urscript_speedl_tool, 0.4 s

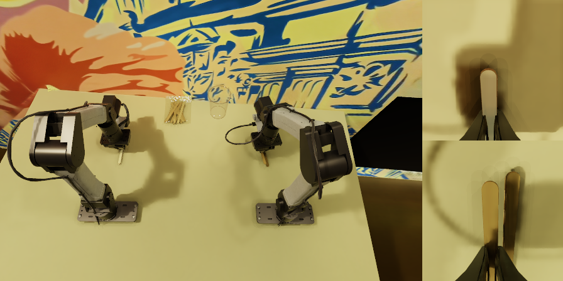R 218 882 432, 1 100 -2, 99 0 17, 9. L -339 912 453, 0 100 -1, 100 0 -1, 9. Camera 925, 2 88 47, 100 -2 0

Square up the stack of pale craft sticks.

speedl(in_tool([0.000, 0.025, 0.018, 0.00, 0.00, 0.00]), a=5) # right
rq_move(240) # right
speedl(in_tool([-0.001, 0.001, 0.000, -0.01, 0.00, 0.00]), a=5) # left
rq_move(242) # left
